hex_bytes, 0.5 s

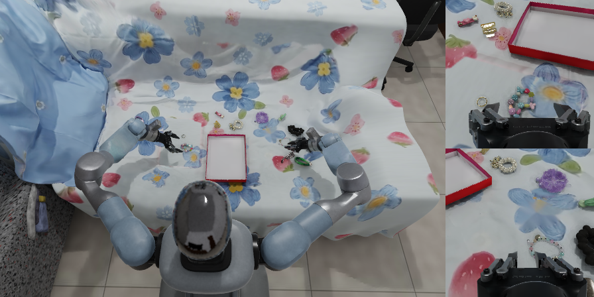R 353 1310 754, -47 78 41, 65 0 76, 29. L -233 1305 755, 61 78 15, 28 -4 -96, 89. Camera 1365, 0 87 49, 100 0 0

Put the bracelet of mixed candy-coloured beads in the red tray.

8067FD7FB800800800B497BD7DC9207E97F98AB208
